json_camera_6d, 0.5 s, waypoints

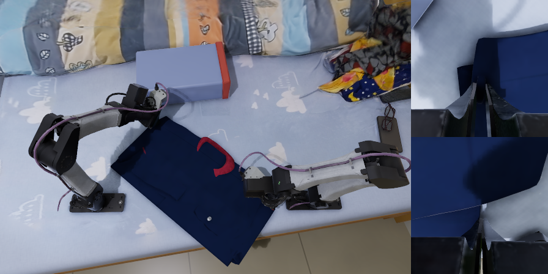R 241 240 956, -3 34 94, 67 -69 27, 0. L -206 -67 1084, 43 -4 90, 73 60 -32, 10. Camera 983, -2 -44 -90
{"right": {"position": [0.241, 0.240, 0.956], "rotation": [-0.746, -0.633, 0.207, 0.665, -0.694, 0.275], "gripper": 0.000}, "left": {"position": [-0.206, -0.067, 1.084], "rotation": [0.521, -0.802, -0.291, 0.735, 0.595, -0.325], "gripper": 0.010}}

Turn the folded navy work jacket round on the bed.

{"right": {"position": [0.217, 0.300, 0.924], "rotation": [-0.849, -0.511, 0.131, 0.523, -0.781, 0.342], "gripper": 0.000}, "left": {"position": [-0.126, -0.092, 1.087], "rotation": [0.639, -0.662, -0.391, 0.540, 0.748, -0.385], "gripper": 0.000}}
